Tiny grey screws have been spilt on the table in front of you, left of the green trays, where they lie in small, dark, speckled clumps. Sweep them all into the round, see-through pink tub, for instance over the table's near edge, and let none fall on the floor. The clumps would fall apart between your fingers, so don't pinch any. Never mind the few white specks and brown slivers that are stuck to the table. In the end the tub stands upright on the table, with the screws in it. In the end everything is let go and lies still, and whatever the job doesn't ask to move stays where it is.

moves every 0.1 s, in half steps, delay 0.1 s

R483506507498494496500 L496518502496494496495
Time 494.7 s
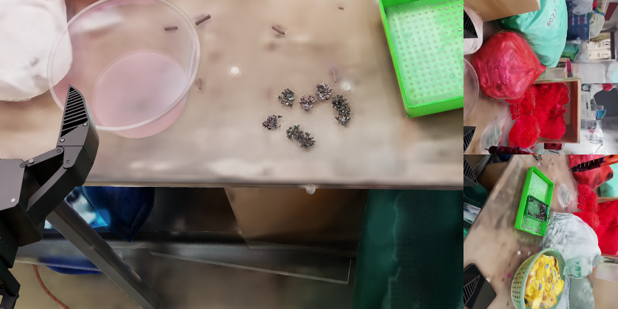C568 R604656291464557574590500543094e602660183 L432655326506525597600499494095e432687207

R465512517495488490500 L494536506491486491495
R436524529491476483500 L493554509485482487487
R417532537488468479500 L493562511483480485489e537502509
R401538542486462475500 L491562513485478485484e521500506
R397540544484460473500 L487566511485478485489
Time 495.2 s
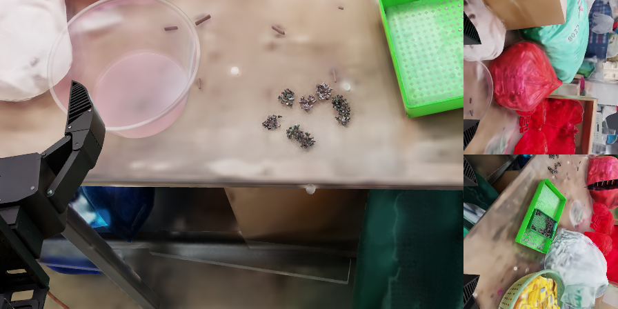C568 R590661298460567563580492559094e610654190 L430666328495535594599490509083e439687209

R395538545484460473500 L489566511485478483485
R395536545486460473500 L489566511483478483489
R397536546486460473500e554406648 L487566511483476485484
R401536546486462473500e539376657 L487564513483476485489
R408536550486464473500 L495556510485484487488
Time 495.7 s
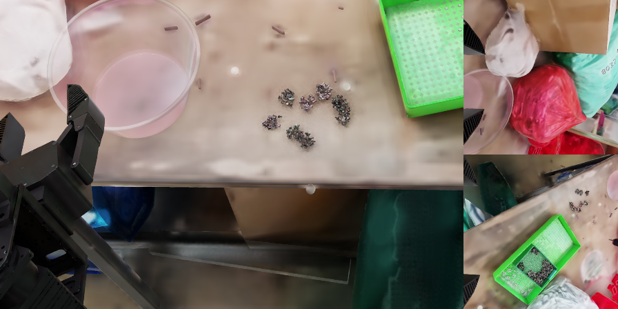C568 R563670309460583538551486585094e626638221 L426682331481550585592480533063e440687210

R410536549486462471500 L495542508489488491492
R398542556483458465500e423496693 L498520504496492494495e482500499
R373548566481448459500e391490719 L504506504e471498494
R351552574480440451500e362466736
R344552583479432443500e334438738
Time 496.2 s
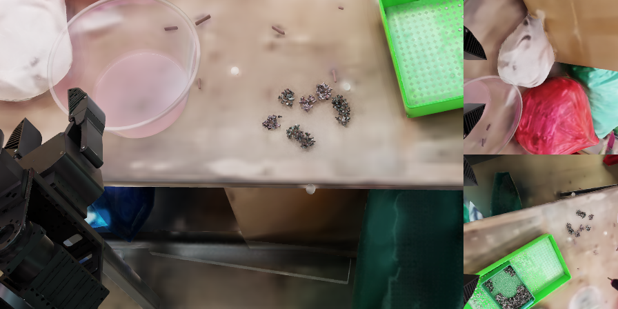C568 R546678317462590522531490595094e620630250 L426689332477556580588477541053e437687211

R342556587481428435500e310418728 Le465496493
R353554590484428431500e291408701 Le455496492
R377550588489434433500e290412659 L498504498
R406540582492448444500e308430606
R448524554496474470500 Le455492494
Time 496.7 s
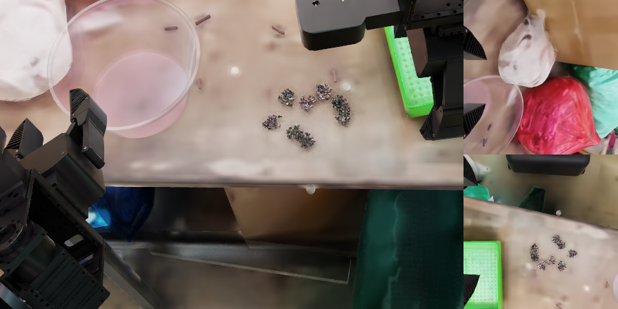C568 R512689331491600496480503598094e586622286 L426689332478556580588477541053e432687210

R473516534497490486500 Le443490493
R485506515498496494500 L500506498
R496500506 L502504500
R504498504
hold
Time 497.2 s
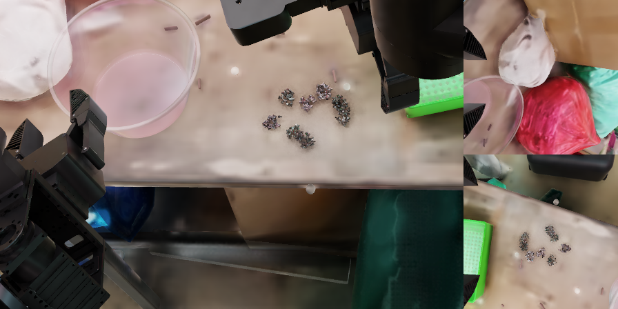C568 R506691337502600493472507596094e570618291 L426689332478556580588477541053e427686210

hold
hold
hold
hold
hold
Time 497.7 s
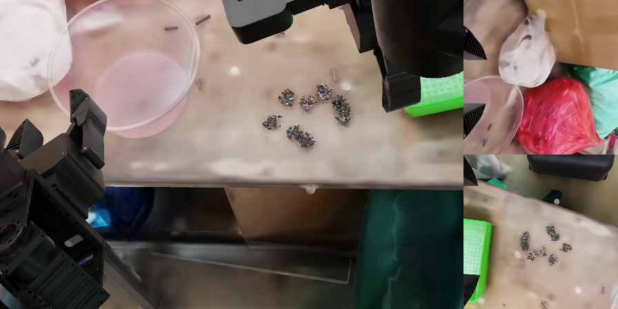C568 R507691337502600493472507596094e569618291 L426689332478556580588477541053e425685210

hold
R490518499500502500500 L497514514500500500495
R480534498498506498500 L492528529500500500495
R467558495494512498500 L489540537500500500490e467490513
R462570497494516498500 L489544541500500500492e463488517
R459576495494516498500 L491542537498502500460
R457572495494514498500 L495536533498502500460
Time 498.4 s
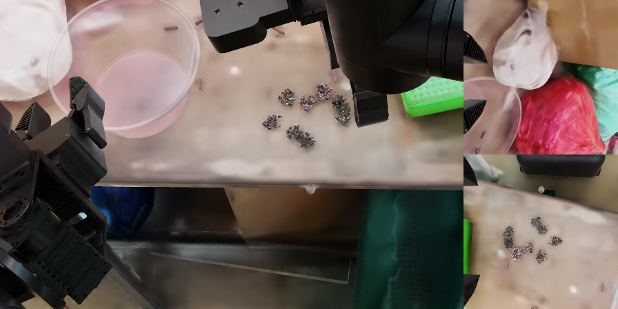C568 R500703337503599490481510598094e560624291 L424698340478556580588476541039e421684212

R467558495494512498500 L493518519500500502467
R474544496496510500500 L498506504500500500486
R486524499 Le484494499
R494510496 Le484494499
hold
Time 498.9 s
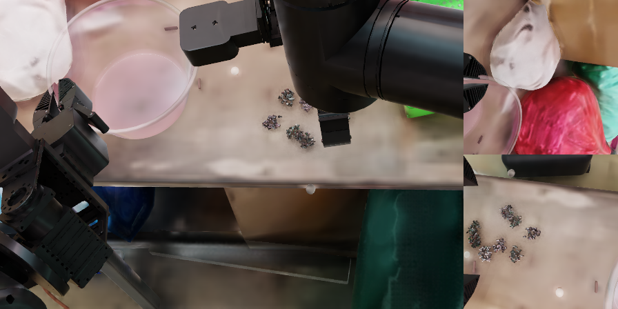C568 R494713337502599487489513598094e549631290 L423701343478556580588476541005e419683214

hold
hold
hold
L500486496
L499472492
L497462492
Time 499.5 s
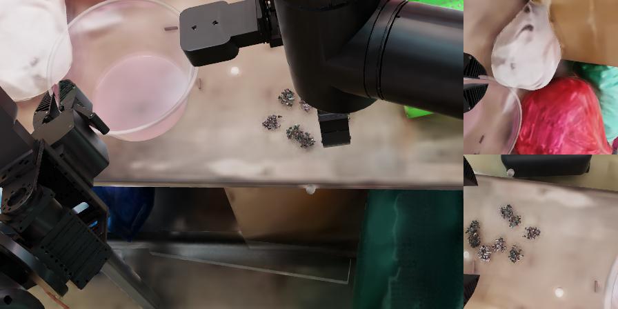C568 R494713337502599487489513598094e549631290 L423700342479557579588476541005e418683215

L497464492
L498478496
L498490500e486494501
L498496500e486496501
hold
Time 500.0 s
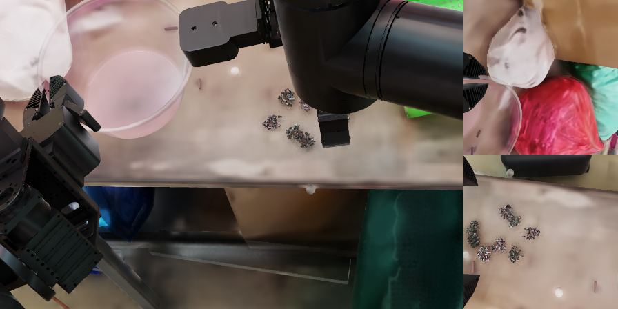C568 R494713337502599487489513598094e549631290 L423695341478556580588476541005e417682215

hold
hold
R494510500500510500500 L506498479500504500497
R486522501498520500500 L513498459500510500497
R482528499498524500500 L522498422500518502497
R486528501500524500500 L528498397500524502497
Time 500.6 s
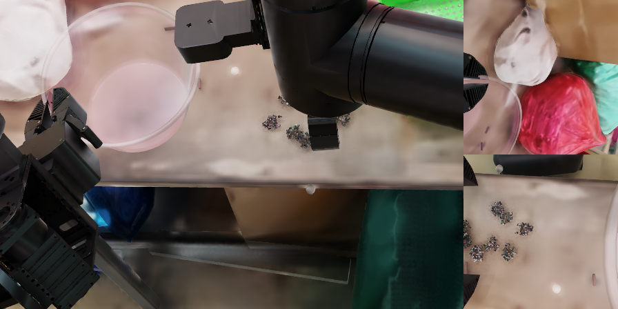C568 R492716337501599486498514599094e546633289 L425694335483556581590476536005e414681208

R492522499498514500500 L533500383500526500497
R500516500 L532500379500526500497
R502514502 L535510383498526502497
R502514502 L533518391498524502497
R502508500 L535544415498516502497e510456403
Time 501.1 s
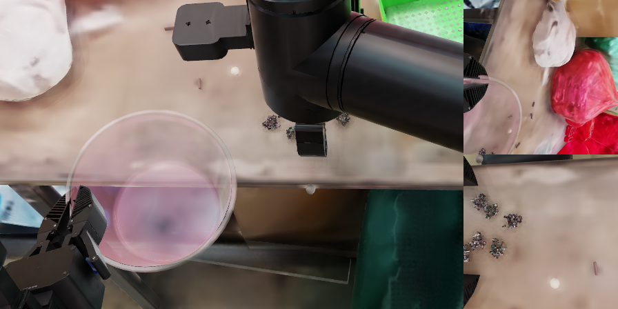C568 R490721337499599486506514599095e541636287 L434694308502555583596476513005e405672180

R504506498 L537570435496510500497e524470426
R504506498 L547596456496506496497
R504506498 L544614472
R504506498 L550624478
R504506498 L551622480
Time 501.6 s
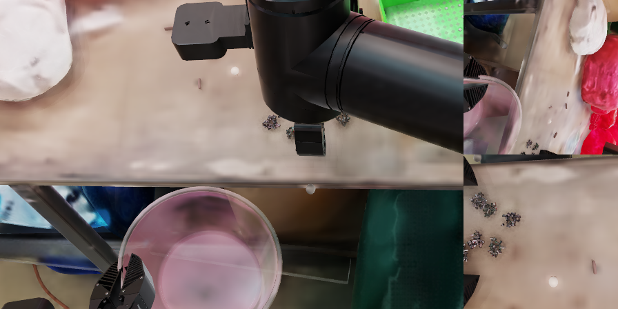C568 R490721337499599486506514599095e540636287 L443714296507555583597477507005e411668166

R504506498 L554592494
R504506498 L555564510e550534520
R504506498 L563526533e549540534
R504506498 L572508546
R504506498 L577496554
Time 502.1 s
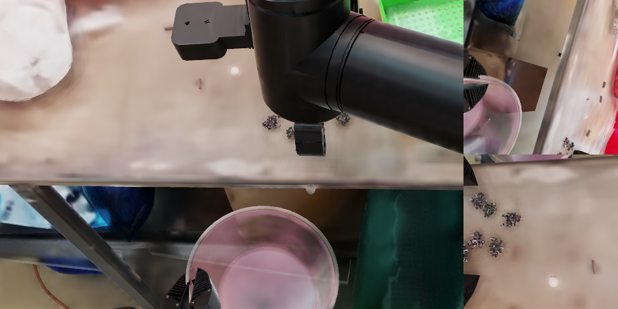C568 R490721337499599486506514599095e540636287 L457732299507557582597477507005e422675170

R504506498 L577498554
R504506498 L562498543
R504506498 L547498534e506518548
R504506498 L524498518e490508531
R504506498 L509498507
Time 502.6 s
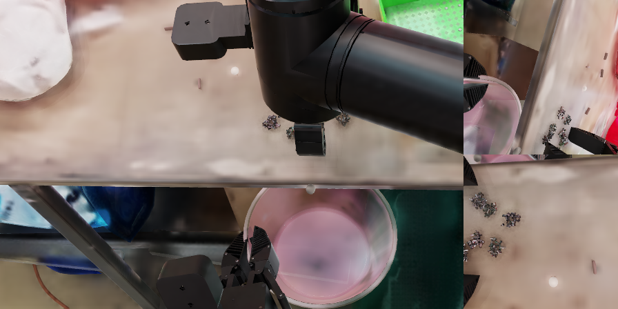C568 R490721337499599486506514599095e540636287 L472732309508556582597476507005e430682182

R504506498
R504506498
R504506498
R504506498
R504506498
R504506498
R504506498
R504506498
R504506498
R504506498
R504506498
R503502490
R502498480
R497498460
R494498446
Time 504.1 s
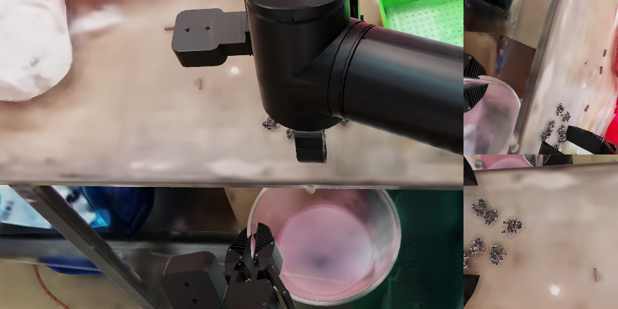C568 R490721334500599486507514599095e542636287 L473731309508556582597476507005e429683183

R493500434500496500500
R494500430500492500500
R496500428500486500500
R500500430500482500500
R500502430500484500500
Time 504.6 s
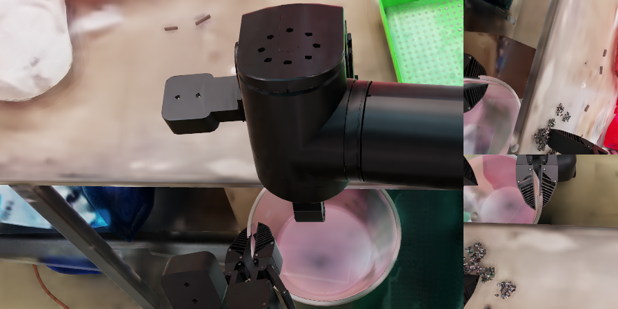C568 R488720317501599486500514599095e550639287 L473731309508556582597476507004e429683183

R500502430500490500500
R499502434
R497502442
R497488466
R501474486
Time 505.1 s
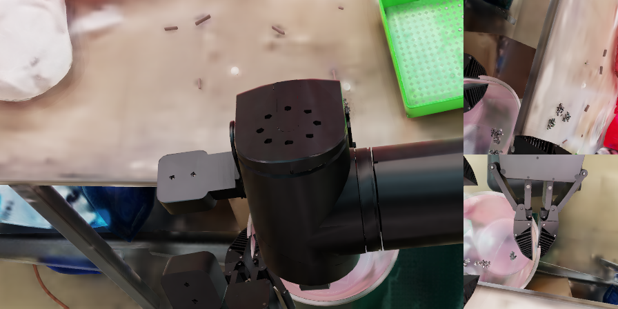C568 R488721301501599485494515599095e554641286 L473731309508556582597476507004e429683183

R516470547504506500500
R529476590504510500500
R548492619502514498500
R551498634502516498500
R550504622502516498500
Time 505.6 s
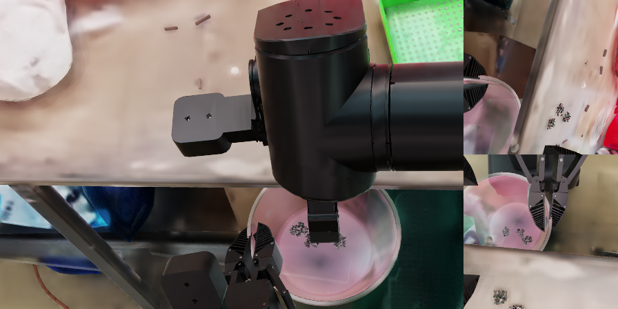C568 R493716316500599485499515599095e555630290 L473732309508556582597476507004e429683183

R542506599502512498500
R522504552502506498500
R512500521
hold
R502498504
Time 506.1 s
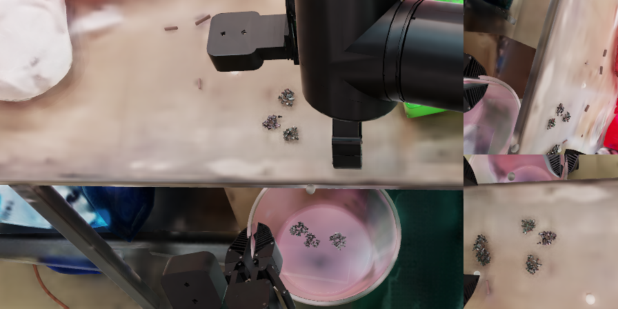C568 R499718332499599486506514599095e554628291 L473732309508556582597476507004e429683183

R502498504
hold
hold
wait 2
R500512500
R500524500
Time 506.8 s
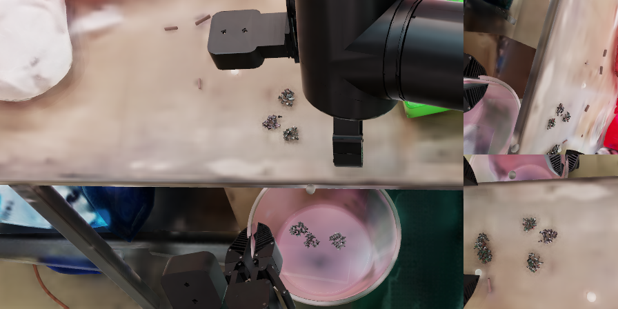C568 R499717332500599486506514599095e554628291 L473732309508556582597476507004e429683183

R497524488
R496512478
R489504457
R483502439
R486502423498490502500
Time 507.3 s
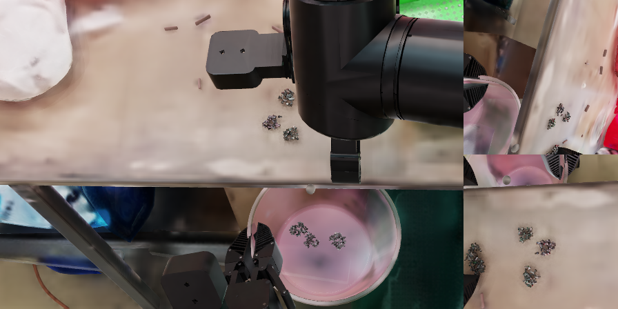C568 R498720327500599487507513599095e555630290 L473732309508556582597476507004e429683183

R491502416498480502500
R499502416498482500500
R499502414498486500500
R504502423498486502500
R507500431498484502500
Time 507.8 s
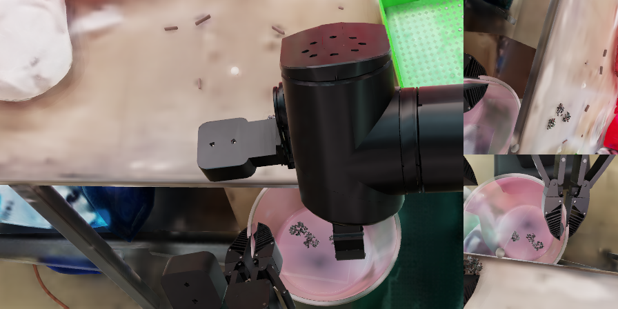C568 R497721308502599487494513599095e561633289 L473732309508556582597476507004e429683183

R507488457498492500500
R502476478
R490478523500496500500
R478484556500492502500
R473492590502490500500
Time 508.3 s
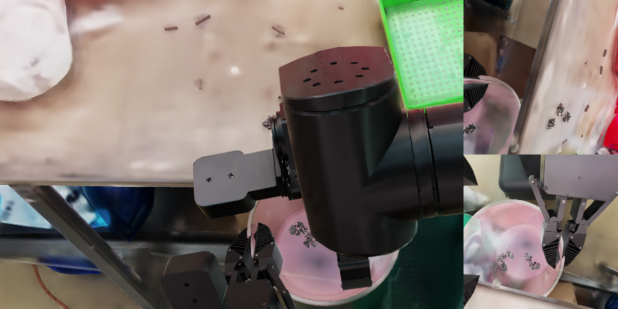C568 R496717303502599485486515598095e561631290 L473732309508556582597476507004e429683183

R471494609502488498500e443454513
R467498617504486498500e430470506
R469502619504488498500
R477508592502492498500
R484508576502496500500
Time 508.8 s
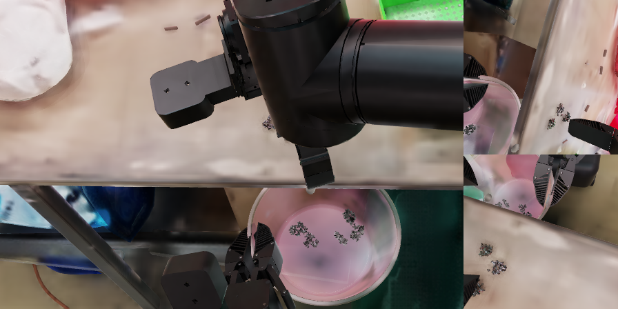C568 R487716329504599486473514595095e547625291 L473732309508556582597476507004e429683183

R495508539
R501508508
hold
hold
R498502496
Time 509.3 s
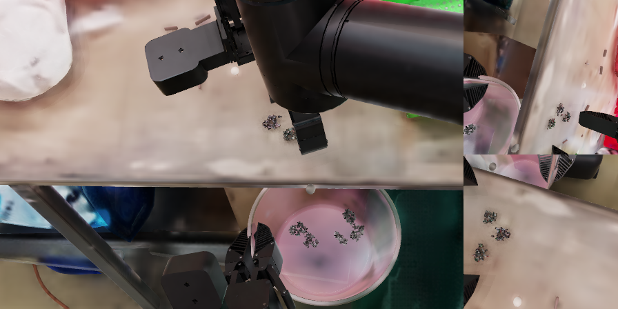C568 R485717336504599487472514595095e540627289 L473732309508556582597476507004e429683183

R498502496
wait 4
R500512500
R500526500500498498500
R501522488e507542489
R498512474
R501500462498514502500
R500500446500526502500
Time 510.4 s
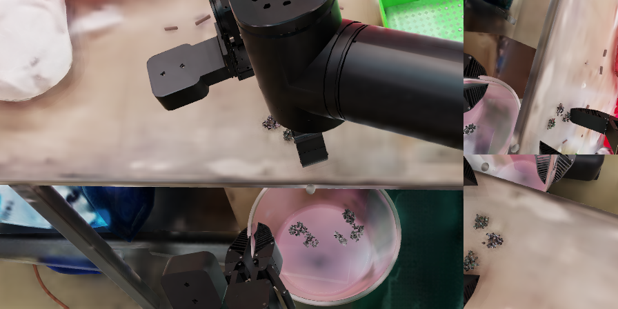C568 R486721333505599487474514596095e542633288 L473732309508556582597476507004e429683183

R501500436500514500500
R504500429
R511500431500500502500
R509500431
R509500431498500500500
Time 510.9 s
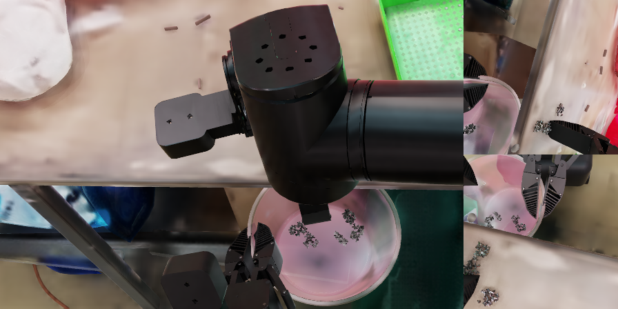C568 R488721317503599486484514598095e551636288 L473732309508556582597476507004e429683183

R508500429
R509500437500500500500e521524490
R507500443e519524490
R503488464
R501474486
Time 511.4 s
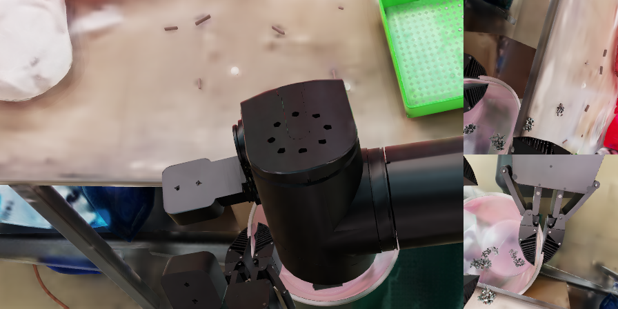C568 R490720301503599486484515598095e556640287 L473732309508556582597476507004e429683183

R491476533502494502500
R479484568502488502500
R474492602502484500500
R468498621502478498500
R477502610502482498500
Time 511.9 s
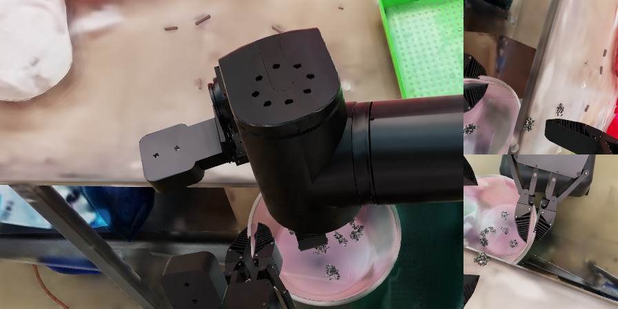C568 R484717314503599485472515595095e551635289 L473732309508556582597476507004e429683183

R485506589502488498500
R496506550
R502500520
R502498506
R502498504
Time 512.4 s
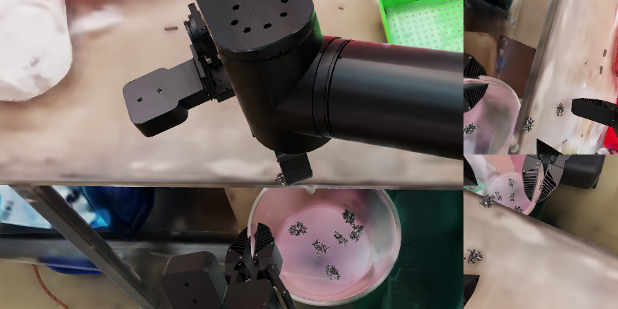C568 R481718328505599486465515593095e541633288 L473732309508556582597476507004e429683183

R502498504
R502498504
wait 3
R500512500502504500500 L484502497500498502497
R498524500502508500500 L468502497500496502497
R499520486 L474502498
R502510478 L492500499e478496506
R509504461 Le477498510
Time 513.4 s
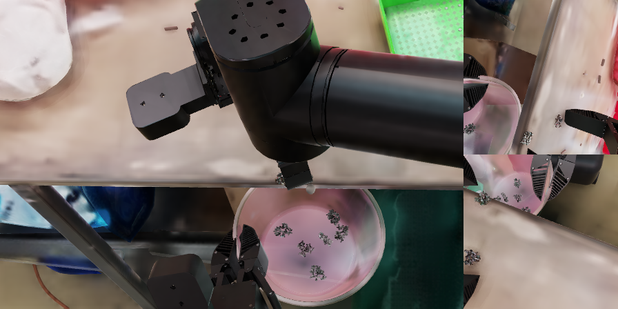C568 R481720327505599487468514594095e542634288 L468732309506556582597477509004e427682183

R516502447
R517502436498496500500
R516502430
R520502428500496502500e546522494
R522504428e544524492 Le485498507
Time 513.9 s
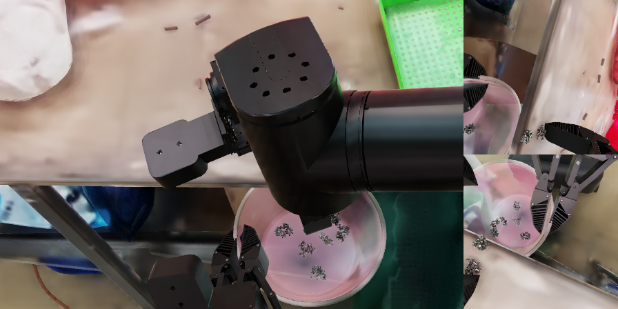C568 R486720315506599488468513594095e551635289 L469732309506556583597477508004e425682184

R517504432496496500500 Le483498509
R513500443
R511488465
R505476482
R517470513502504502500
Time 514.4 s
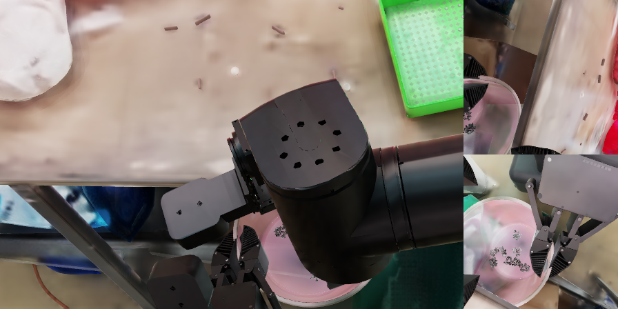C568 R490719302506599487466514593095e559637288 L468732309506556583597477508004e423682184

R533470537504508502500
R555464562504512502500
R562454571504512502500
R566452575504516502500 Le489498507
R562456573504514504500e550478496 Le487498507
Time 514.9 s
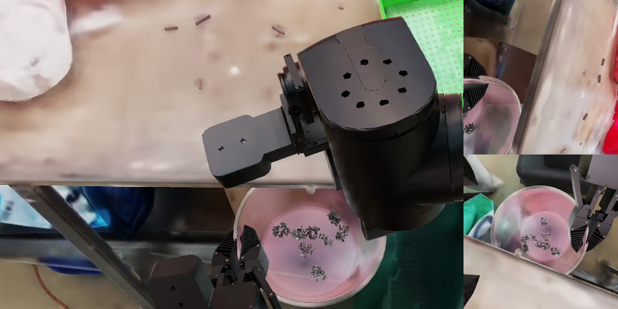C568 R502710314504599490474511596095e569631289 L468732309506556583597477509004e423682185

R546468554504510502500e536488495
R531478538504508502500
R511488515
R505494508
hold
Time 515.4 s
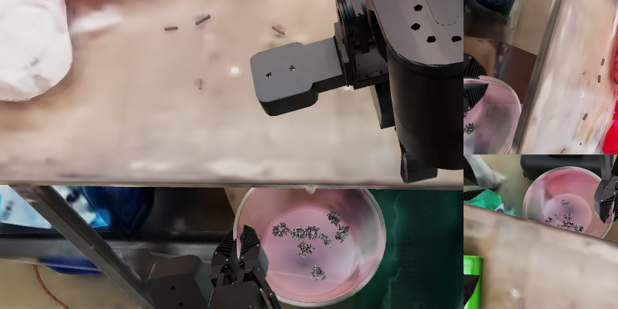C568 R511704324502600492480508598095e576628288 L469732309506556583597477508004e421681185

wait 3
L483500487
L468500472
L450500456
L440500447
L435498445
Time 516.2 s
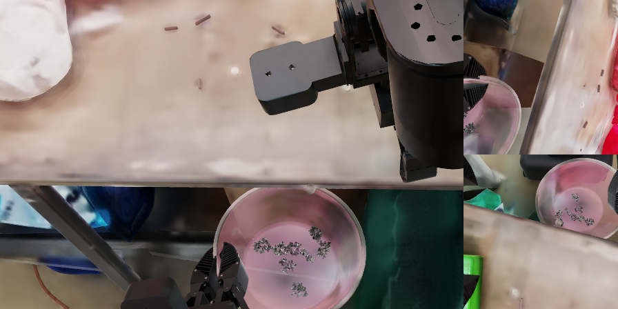C568 R511704324502600492480508598095e576628288 L461732303506556583597477508004e415677180

L438494447
L447466464
L454440482
L460408501e465464483
L461394509e467466489
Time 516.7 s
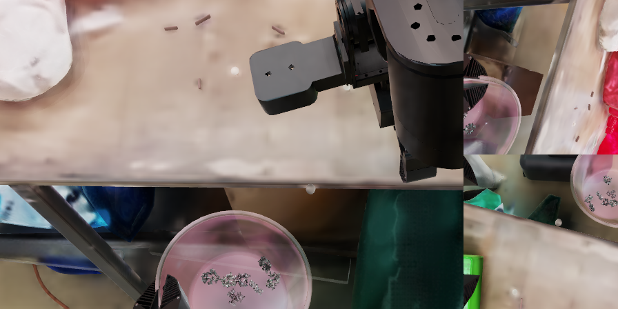C568 R511704324502600492480508598095e576628288 L447723294506557582597477509004e403666171

L459384515
L459384517
L461402533504496502497
L460418549504492502497
L464448575502486502497
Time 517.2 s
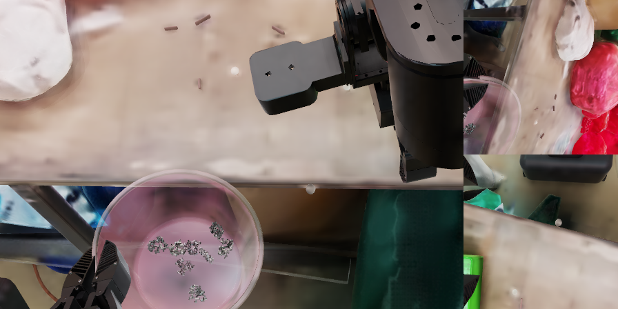C568 R511704324502600492480508598095e576628288 L437699299504557582597476511004e395661175

L466466599504480502497
L471486613504476500497e541572609
L473492617502476500497e553568616
L475496618502476500497
L475494616502476500497
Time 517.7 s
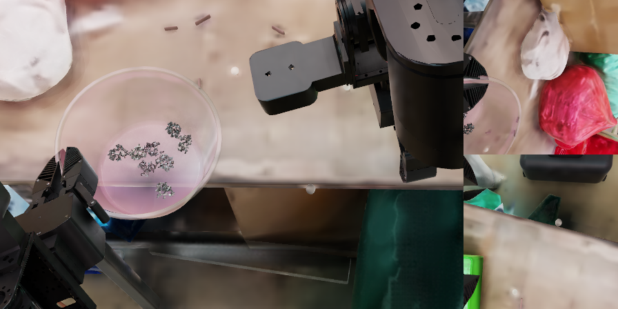C568 R511704324502600492480508598095e576628288 L428694324487556582593478530004e401674198

L483502588502484500497
L489506561502490500497
L493518535500494498497
L498520520
L499526510500498500497
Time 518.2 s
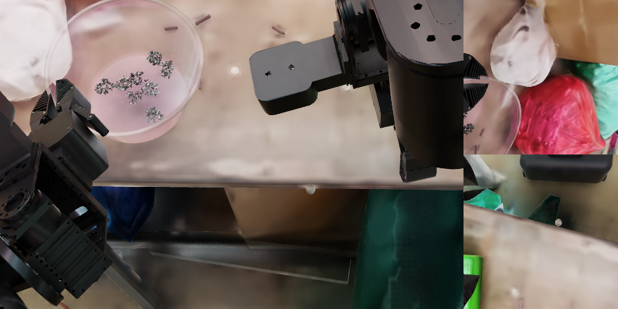C568 R511704324502600492480508598095e576628288 L424696341478556580588477540004e409679214

L500528506e516508497
L502520502
L502510500
L500508498500500500540
L500506498500500500540
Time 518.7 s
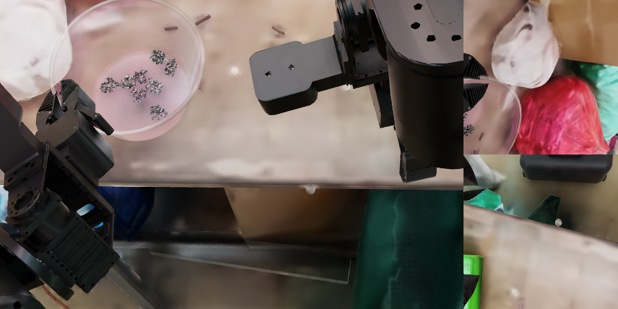C568 R511704324502600492480508598095e576628288 L424700342478555580588477541007e411680214

L502504498498500500535
L502502500498500500517
L502502500500500500507
hold
hold
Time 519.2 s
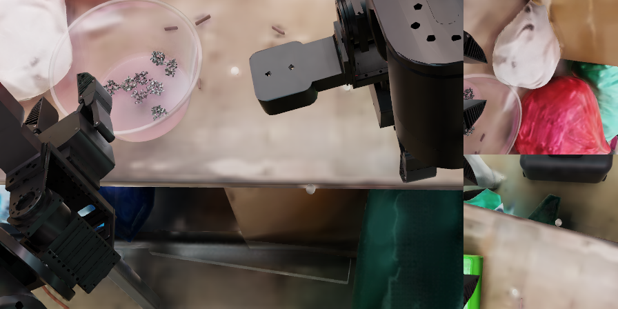C568 R511704324502600492480508598095e576628288 L424700342477556580588477541045e411680214

hold
hold
L505484486
L508470469
L511454459
L512448453
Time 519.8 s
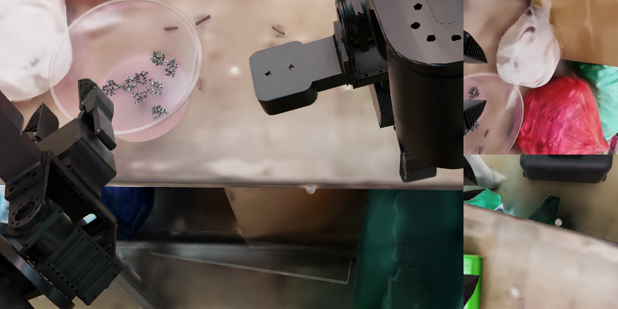C568 R511704324502600492480508598095e576628288 L426697338477556580588477541045e411680212

L514432449
L514422447
L509430459
L506448471e510506499
L503474486e512506501
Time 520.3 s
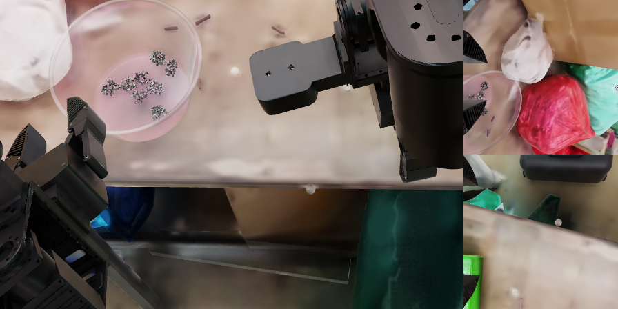C568 R511704324502600492480508598095e576628288 L429681326477556580588477541045e409680209

L502490498
hold
hold
hold
hold
